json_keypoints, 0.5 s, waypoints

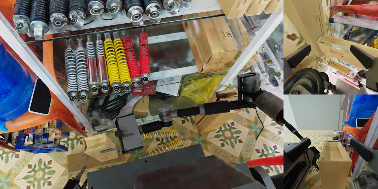R 308 163 422, -3 100 2, 100 3 1, 82. L 234 308 150, 77 -52 -38, 43 -2 90, 82. Camera 93 44 1210, 44 -11 -89, -24 -97 0
{"right": {"points": [311.9, 43.5, 420.4, 256.9, 161.8, 421.8, 358.9, 165.2, 422.9]}, "left": {"points": [142.2, 370.4, 195.3, 256.2, 307.2, 195.6, 212.2, 309.7, 103.6]}}

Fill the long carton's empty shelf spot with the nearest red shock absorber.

{"right": {"points": [310.1, 45.6, 426.2, 257.3, 164.8, 425.9, 359.1, 166.4, 428.9]}, "left": {"points": [142.1, 370.3, 195.3, 256.1, 307.1, 195.5, 212.3, 309.6, 103.8]}}
